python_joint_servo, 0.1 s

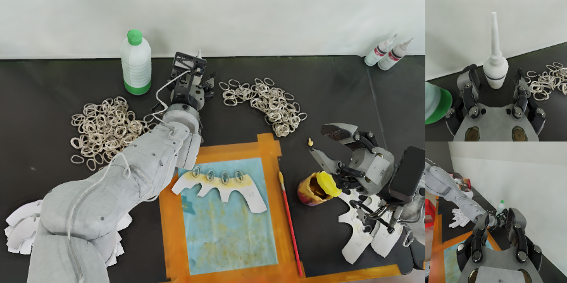R joints 8 -12 -35 -133 -35 6 -29, 345 -69 355, 50 86 12, 84 -51 17, 39. L joints 30 -78 8 -44 1 20 25, 637 88 48, 93 -25 -29, -26 -97 0, 75. Camera 149 193 885, 33 -16 -93, -4 -99 15
right.servo_j([0.135, -0.205, -0.606, -2.323, -0.614, 0.105, -0.506])
right.gripper.move(0.039)
left.servo_j([0.531, -1.368, 0.142, -0.769, 0.024, 0.347, 0.431])
left.gripper.move(0.075)

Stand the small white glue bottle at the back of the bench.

right.gripper.move(0.040)
left.servo_j([0.531, -1.367, 0.141, -0.764, 0.024, 0.339, 0.433])
left.gripper.move(0.076)
